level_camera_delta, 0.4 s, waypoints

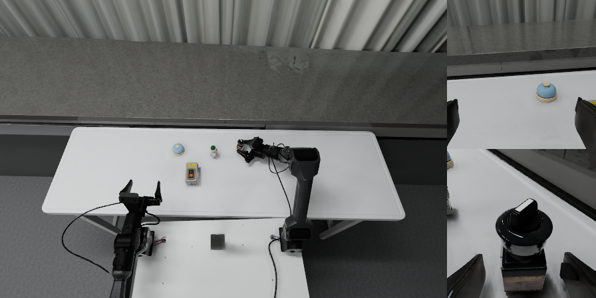R 93 1006 605, -78 36 50, 54 0 84, 58. L -304 855 345, 3 14 99, 100 7 -4, 100. Camera 1029, 0 86 51, 100 0 0

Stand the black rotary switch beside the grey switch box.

R501499500501500500499
